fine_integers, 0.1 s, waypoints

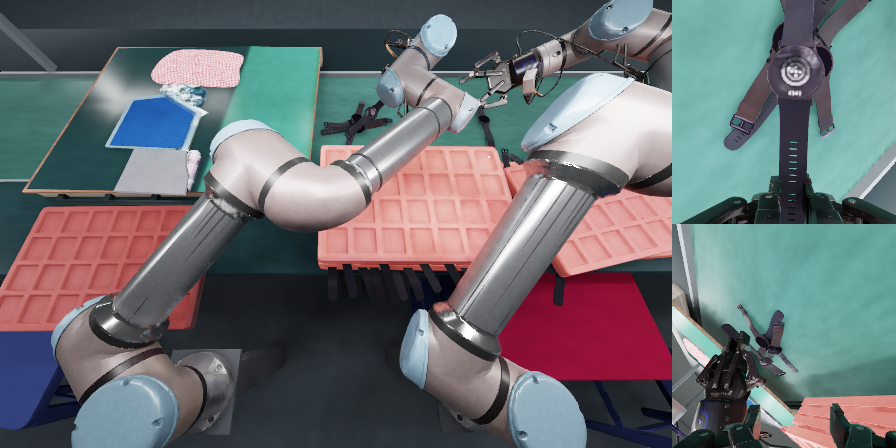R 755 -384 156, -5 88 -47, -74 -35 -57, 59. L 857 -191 75, 51 11 -85, 56 71 43, 19. Camera 120 0 649, 40 0 -91, -1 -100 0
75504,-38392,15558,-19353,8255,5664,5918,85709,-19127,7467,9580,24780,4160,1877

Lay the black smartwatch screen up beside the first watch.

74747,-36517,16922,-17604,8793,6674,5910,85576,-19203,9190,9545,24734,4130,27
